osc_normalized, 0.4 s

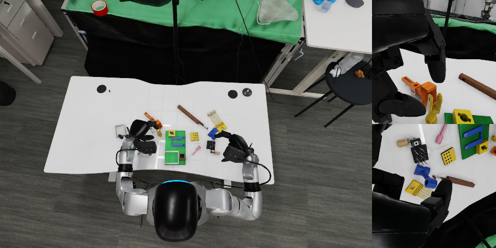R 223 -183 180, -10 71 -70, 97 23 9, 93, tips -4 29 133, -7 141 128, -42 45 65. L 324 123 125, 16 -38 -91, -83 45 -33, 35, tips 13 -63 127, 12 -105 132, -36 -43 60. Camera -3 -33 1091, 36 0 -93, -2 -100 0

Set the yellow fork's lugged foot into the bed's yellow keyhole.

[0.000, 0.000, 0.000, 0.000, 0.000, 0.000, -0.94, 0.000, 0.000, 0.000, 0.000, 0.000, 0.000, 0.000, 0.000, 0.000, -0.022, -0.068, 0.011, 0.478, -0.246, -0.376, 0.33, 0.000, 0.000, 0.000, 0.000, 0.000, 0.000, 0.000, 0.000, 0.000]
